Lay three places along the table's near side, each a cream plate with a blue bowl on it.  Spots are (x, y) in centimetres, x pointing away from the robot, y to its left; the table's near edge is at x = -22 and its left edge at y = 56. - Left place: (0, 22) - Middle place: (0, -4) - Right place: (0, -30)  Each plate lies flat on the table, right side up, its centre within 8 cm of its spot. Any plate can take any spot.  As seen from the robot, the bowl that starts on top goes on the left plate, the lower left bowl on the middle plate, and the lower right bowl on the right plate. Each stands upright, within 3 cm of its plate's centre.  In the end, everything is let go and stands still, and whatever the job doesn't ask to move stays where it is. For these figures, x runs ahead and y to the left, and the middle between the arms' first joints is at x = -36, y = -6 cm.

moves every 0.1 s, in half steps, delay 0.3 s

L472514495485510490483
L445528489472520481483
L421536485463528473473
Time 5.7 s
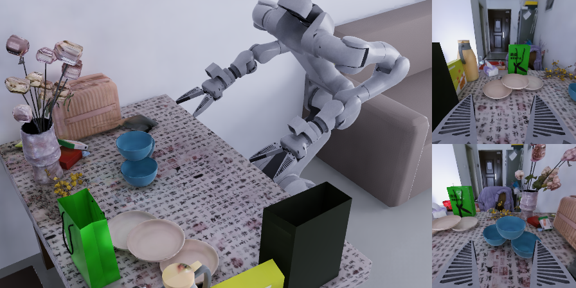C534 R464765704424536446442500582119e607712780 L535763598422536448444499583119e670714684

L410538480458534469483
L408536476456536468477
L408534476459538465486
L411534471461540464481
L415530464461540464489
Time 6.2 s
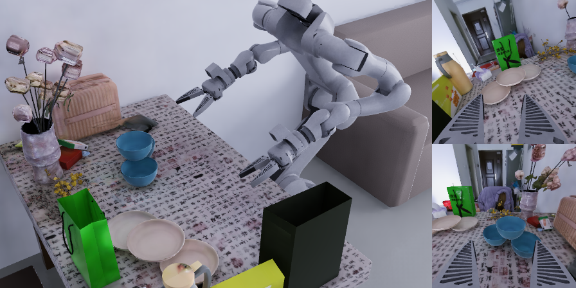C534 R464765704424536446442500582119e607712780 L518774595420540455470537588073e665729660

L419528462464540461486
L421526456465538459492
L426520445464538461490
L428514439465538462495
L430510436466538460495
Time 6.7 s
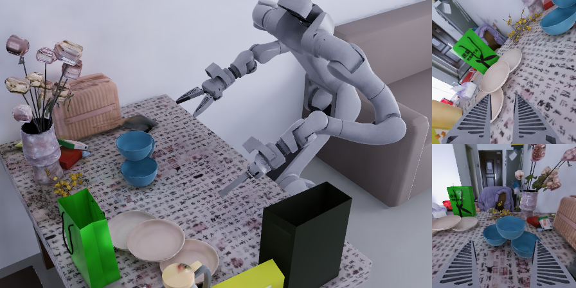C534 R464765704424536446442500582119e607712780 L498786591424558471519563575044e645734618

L427502429466538460500
L425492422468538461500
L422490426471536464500
L429498440482522480500
L439508461491508496500
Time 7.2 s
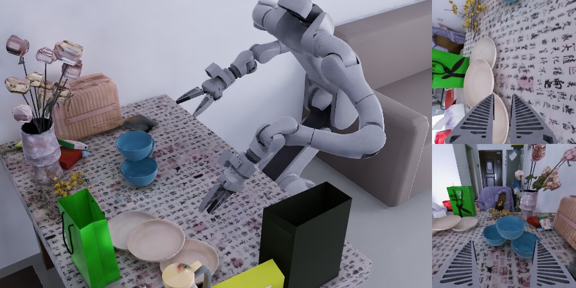C534 R464765704424536446442500582119e607712780 L485798582443580480568559544036e617722590

L470514484
L485500497
L494496498
L498498499
hold
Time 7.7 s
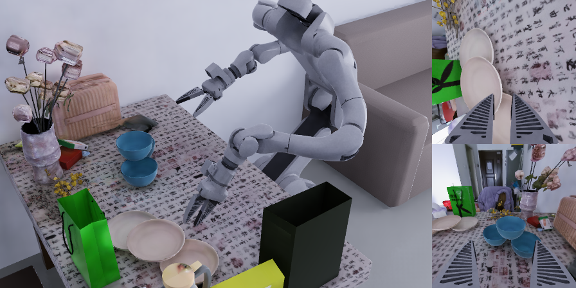C534 R464765704424536446442500582119e607712780 L474801574449583479577555532036e600719585

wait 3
L486516493
L475534488
L473536489
L474532492
L480524494502500501487
L483518496502500501487
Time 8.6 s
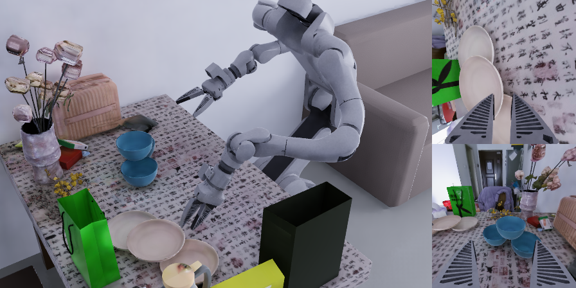C534 R464765704424536446442500582119e607712780 L471806573449583479577556532036e598721586

L486516495500500500486
L487518498500500500492
L489508498500500500483
L496502499500500500488
hold
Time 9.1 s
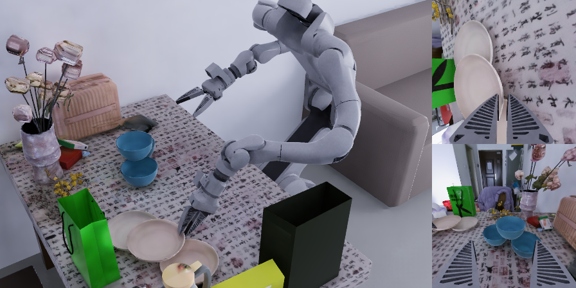C534 R464765704424536446442500582119e607712780 L467811571449583479577556532013e594723587

hold
hold
L500484500
L500470500
L497458493
L498456492
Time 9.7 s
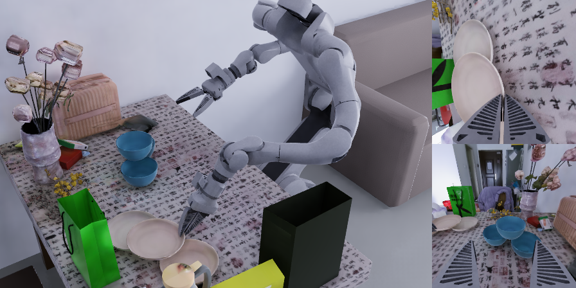C534 R464765704424536446442500582119e607712780 L467811572449583479577555532003e593723587

L497456493
L499458494
L497472493
L498486492e500486493
L500494493e502488494
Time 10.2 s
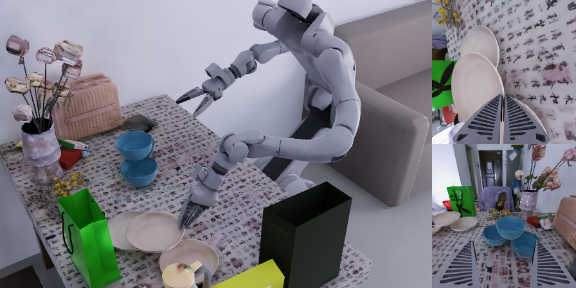C534 R464765704424536446442500582119e607712780 L467802572449583479577555532003e594721586

L499494497
hold
hold
hold
hold
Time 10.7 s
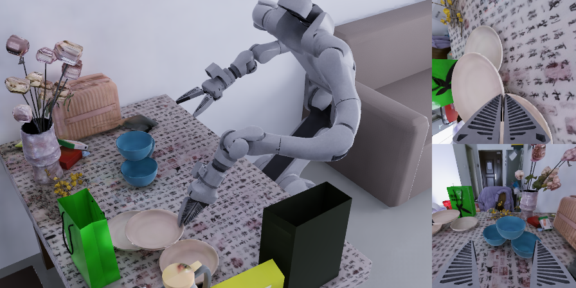C534 R464765704424536446442500582119e607712780 L467800571449583478577556532003e594719585

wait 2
L513500528500514500498
L528498555500526500498
L544500588500542500498
L553500611501552498498
L556504627499556497498
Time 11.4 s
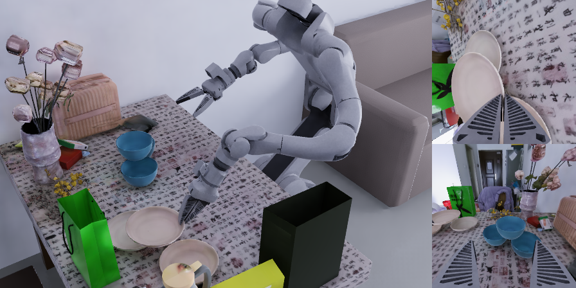C534 R464765704424536446442500582119e607712780 L470799579446583486580556522003e599716584

L551504631499558497498
L542506637499556497498
L535506640499554497498
L523504641500552500498
L512502639500552500498
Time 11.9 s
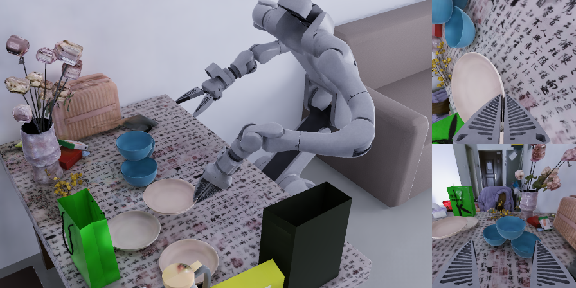C534 R464765704424536446442500582119e607712780 L480800609446584510583555486003e607712583

L501504641500548500498
L491504639499544502498
L481506642500542500498
L474508642500540500498
L461506636499536502498
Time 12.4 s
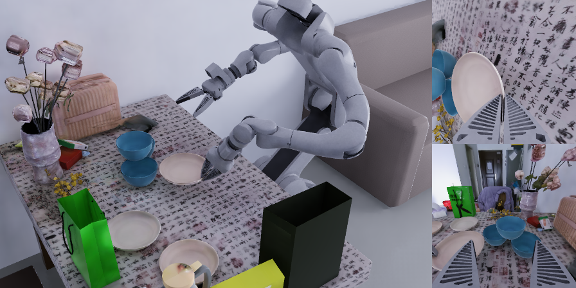C534 R464765704424536446442500582119e607712780 L484803645457584532570554453003e597717585

L456508632499532502498
L461526600501522503498
L471542567501514503498
L488546533500508500498
L494540513
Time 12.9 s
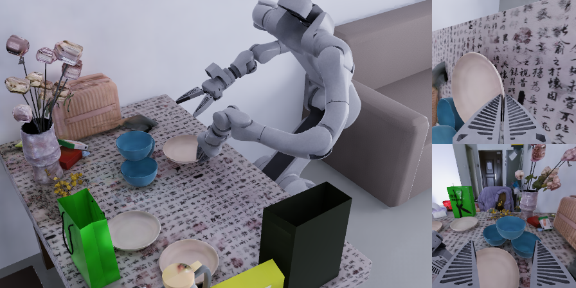C534 R464765704424536446442500582119e607712780 L477809678469585543554553435003e576725593

L496536502
L501534503
L503522502500500500516e497498501
L503510502500500500516
L496500495499500502513
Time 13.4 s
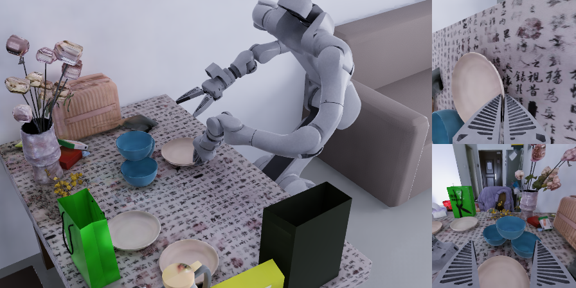C534 R464765704424536446442500582119e607712780 L475818681470585544553553434003e570728597

hold
hold
hold
hold
R496514473510490514487 L509476487
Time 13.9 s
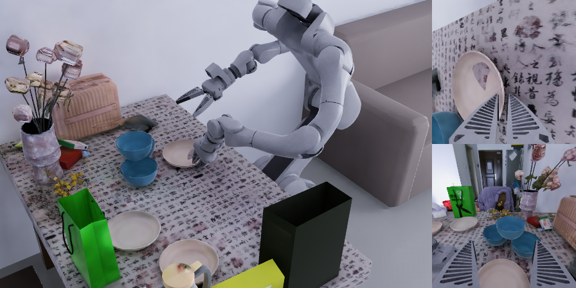C534 R464765704424536446442500582119e605715781 L476819681469584544552553434017e572727596

R494530448519478525487 L519450472
R490538418525468534477 L523440434496484502500
R486540406529464539484 L525448403493468503500
R482538398532460539478 L530474378492452502507
R480538394536460536487 L530490363489440502507
R478540391538460533481 L533500358492436502507
R475540391540460530489 L535500362494438501505
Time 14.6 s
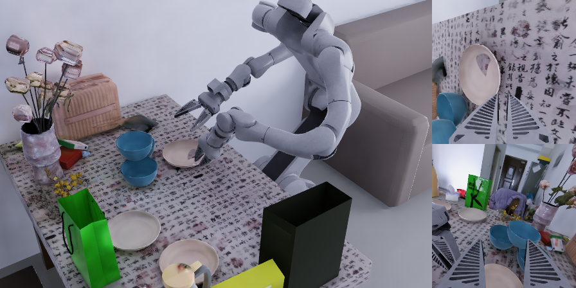C534 R462775686430530435428464560080e591728786 L480806663459585534562553442020e585723589

R468536391541460528485 L535502359494438501506
R461534389543460526491 L535500359496438502500
R455530388544460525488 L537502361499438502500e544486499
R448524388545462523493 L537502361501438503500
R441518387546464521491 L532496357502438504500
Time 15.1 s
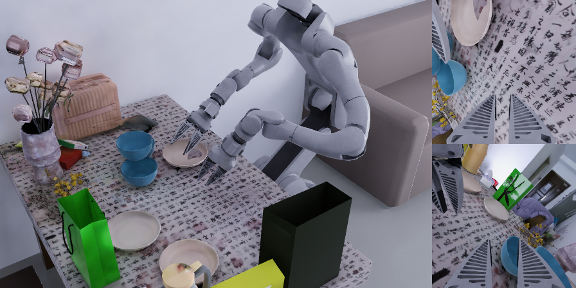C534 R459788658449542425427433512050e559747785 L485803627446584501582553480029e605721587

R434512387547466520495 L534498361505438503500
R427506383547468520495 L537504363507438504505
R424500381548468518500 L539506364509438504505
R426496377545470516500 L537508370509440504500
R429494377543472515500 L534508375509444504500
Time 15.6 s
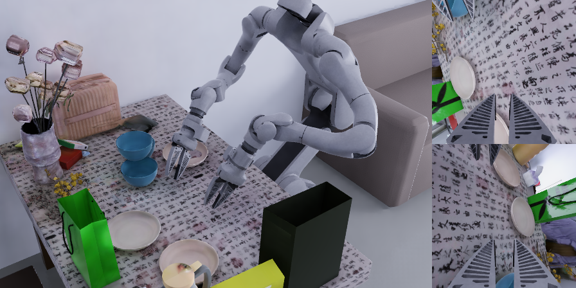C534 R452801631467568435442431457037e519755762 L493802591450582474578556527031e611720587

R447504406525482510500 L513528417508466503500
R462508435507492504500e467464432 L493544454504486501500
R487518472e484482477 L490534486
R490498490 L497512498
R499496494
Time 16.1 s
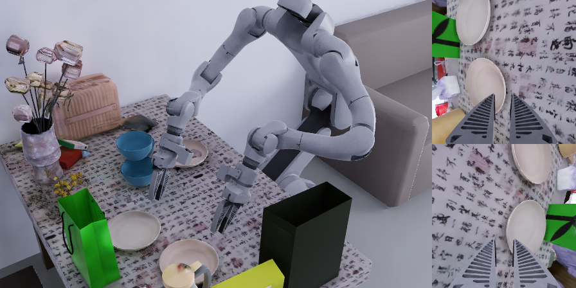C534 R440808608473583452457444429035e496747730 L497806565459583462561556556033e610722588

R502500497
R504500498 L501504503
R504500498 L501504503
R504500498
R504500498
R504500498
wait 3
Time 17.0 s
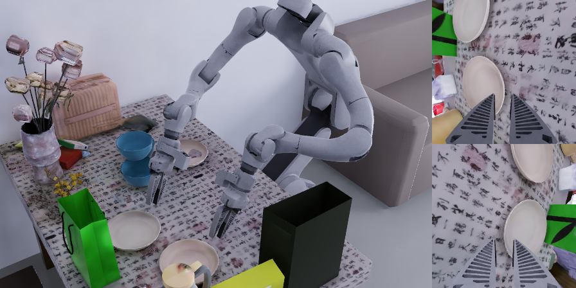C534 R439807607472583452458444429035e495745726 L497808565459583462561556556033e609724589

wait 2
R493518488 L491516492
R484536477 L481534482
R484540477 L480536484
R487534479 L482532488
R492526483500500500488 L485526490500500500490
R495520487500500500488 L487520494500500500490
R496518488500500500485 L487516494500500500485
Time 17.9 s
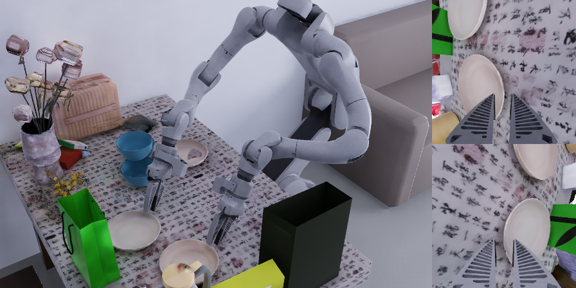C534 R435815603472583451458444429035e495744723 L494815562459583462561556556033e607727590

R496518488500500500491 L487516494500500500492
R498510492500500500483 L492510497500500500484
R499504497500500500488 L497502501500500500488
hold
hold
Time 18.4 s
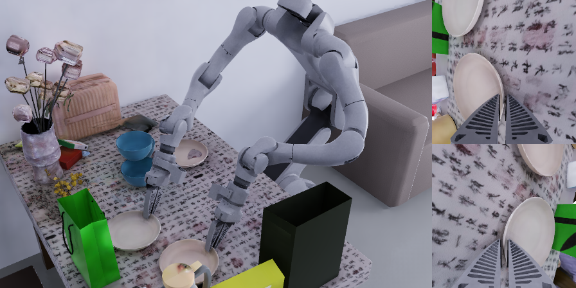C534 R434819600472583451458444429004e497743719 L491819560459583462561556557003e605729591

hold
R500486500 L498484499
R500470500 L498468499
R497460501 L498458496
R493458503 L500456493
R491458503 L500456490
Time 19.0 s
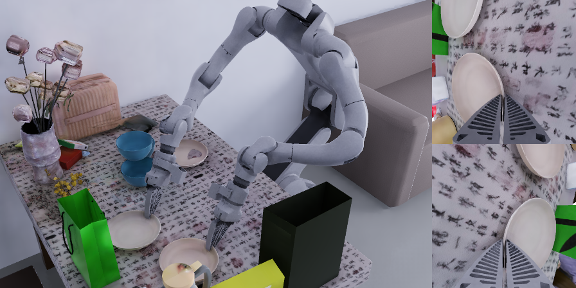C534 R435817600473583451459444428004e496743719 L491817561460584463561555557003e604728591

R488458504 L500456490
R488472504 L498470489
R489486502 L498484489
R491494503 L498492492
R491494503 L500492493
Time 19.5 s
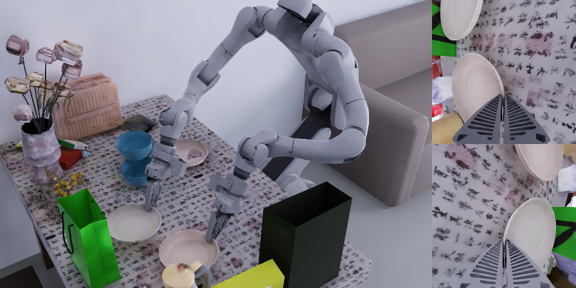C534 R436808599473583451459444428004e494742720 L491809561460584463562555557003e605725589

R491496503 L500492493
R491496503 L500494493
R492496502 L500494493
R492496502 L500494493
R493496503 L500494493
R493498503 L500494493
R493498503 L499496494
R493498503 L499496494
R493498503 L499498497
R493498503
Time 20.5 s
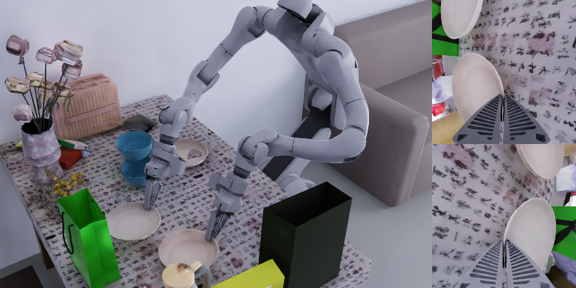C534 R435808600473583451459444428004e494742720 L491808561459583462561555557003e605724588

R496500502
hold
hold
hold
hold
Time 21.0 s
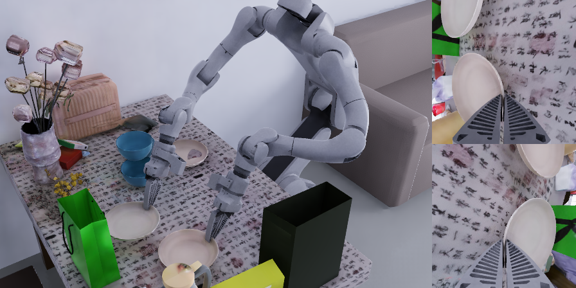C534 R435807600472583451459444428004e494743724 L491807560459583462561556556003e608723588

hold
R519500522500496500497 L522500507500502500498
R538502543500490500497 L542502516500504500498
R563508572502482501497 L571510534501506498498
R579508587503478499497 L592514546504508498498
R591510598503478499497 L606518557502510497498
R600512602501480498497 L614522567503510495498
R606514603501482498497e510498625 L615524576504510493498
R607512602504484498497e510488620 L617524577503510492498
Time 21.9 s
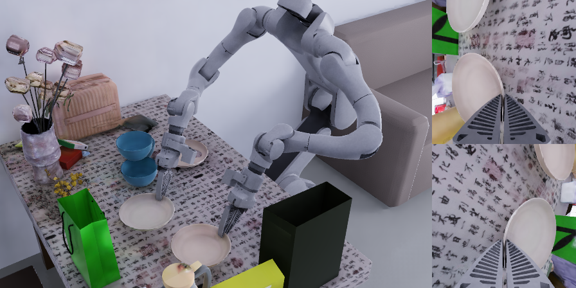C534 R449806616478582448469443424004e494746741 L506805566456582463562558553003e621718590

R606508601503488499497 L616528589506508492498
R610508599503490499497 L618530597506508492498e586468544
R606506596 L616530603507508493498e590482556
R607502592 L616530610510506492498
R609502589 L602536603508504491498
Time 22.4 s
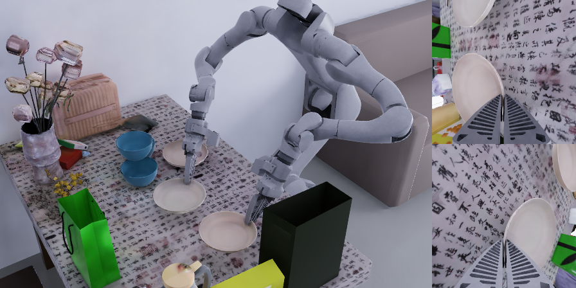C534 R475807640484583446479444420004e499745770 L529803580454581465565558548003e642705595

R612504588 L583534588506504495498
R586530566502500497497 L547540551e530504527
R557552541 L524552528
R531552519 L503542507
R516546508 L494528498
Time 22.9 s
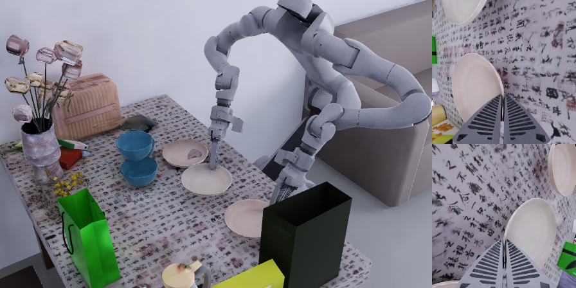C534 R497807659484583446480444420004e508740789 L549810599455584470569554548003e656702605

R509538501 L494524501
R510534500 L495524504
R512520501501500498515 L495514504502502501516
R514510500501500498515 L494504501502502501516
R512504501499500497513 L501504506503500499512
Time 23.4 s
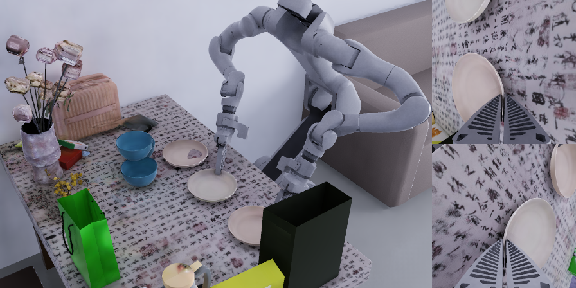C534 R499818662483583447479444420004e513740792 L550819600456585470569553548003e656706606

R511506502 L503506509
R508504503 L502504508
R506504502 L502504508
R507502500 L503504509
R507502500 L503504509
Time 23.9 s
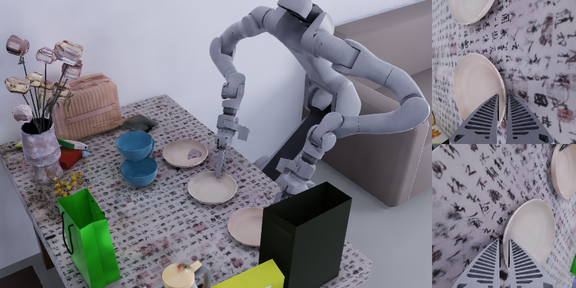C534 R500818662484583447478445420017e514740792 L549818599455584470569554548017e656707606

R507502500 L504504508
R507502500 L504506508
R507502500 L503506509
R507502500 L503504509
R506502502 L503504507
R506502502 L503504507
R504502501 L503504507
L503504507
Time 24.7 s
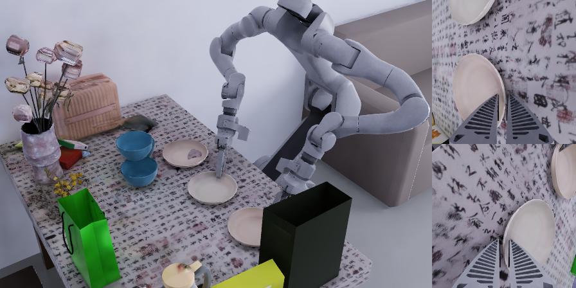C534 R500819662484583447478445420017e514740792 L549819599455584470569554548017e656707606

L503504507
L503504507
L504502505
L502502504
hold
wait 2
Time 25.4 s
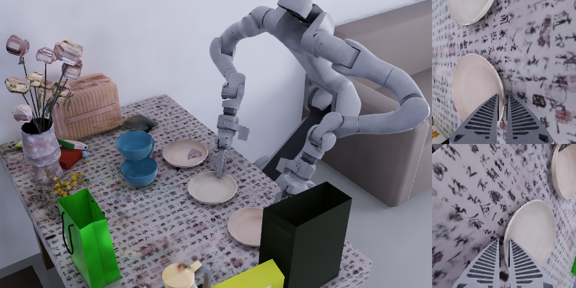C534 R501819662484583447478445420017e514739793 L549819599455584471569553548017e656706606

hold
R504480512 L512476511
R508460524 L525452520
R494450534497508501500 L509444544509504501505
R483448539491516499500 L482444563518506502505
R462470527482532498500 L436452573526510508507
R443494520476542496500e540484534 L401460571531512511506
R436500519473546494500 L380454559527512514508
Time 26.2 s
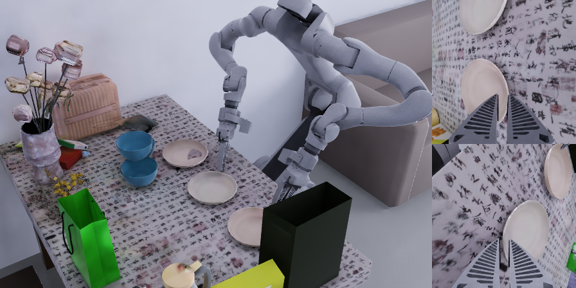C534 R501809667482581444474442423017e514735798 L549807606453585476569552550020e658702607

R443504527475546490500 L375450553524512514506
R440500532473546489500 L371448548523512513507
R437494532472544488500 L369448544523512513505
R442496543474542485505 L366444537520512513506
R447494546474542482505 L364442541520512513500
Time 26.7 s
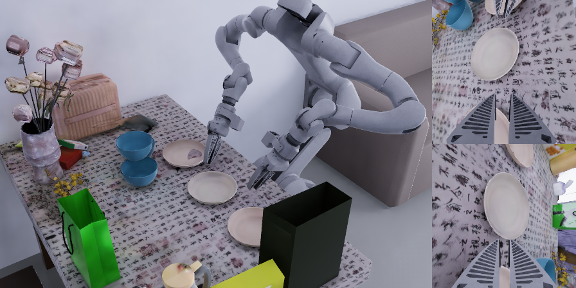C534 R484806670462567436445428457017e523730805 L525801628447585507572540557031e647710601

R451490551470540480506 L363440545519512511505
R451490554470540480500 L364440548519512511500
R456490562471538475506e600494512 L363442549519512511505
R450482563469538474500 L370446557520512509500
R451480568467538473506 L372448563520514506500
